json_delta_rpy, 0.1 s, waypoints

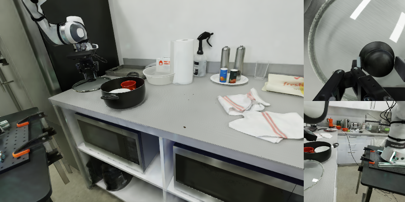R 501 340 111, 2 0 -100, -82 58 -1, 53. Camera 265 -669 390, 50 74 -45, 80 -60 -8

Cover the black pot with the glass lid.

{"arm": {"position": {"x": -3.9, "y": -22.3, "z": 72.4}, "rotation": {"roll": -0.2, "pitch": 1.1, "yaw": 2.1}, "grip": 0.15}}
